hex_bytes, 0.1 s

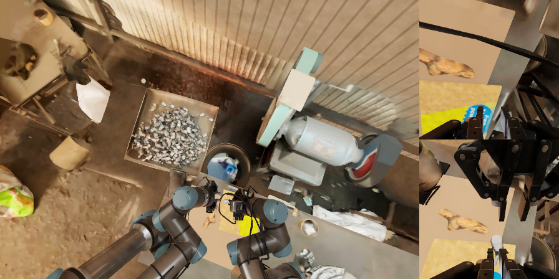R 107 1112 -54, -40 91 5, 7 -3 100, 11. L 42 1106 -25, 40 92 0, 5 -2 100, 27. Camera 1234, 1 98 21, 100 -1 0

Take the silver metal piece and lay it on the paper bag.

7CA7BC85A8C185D71DFFF89E90D80D81282E957B2E
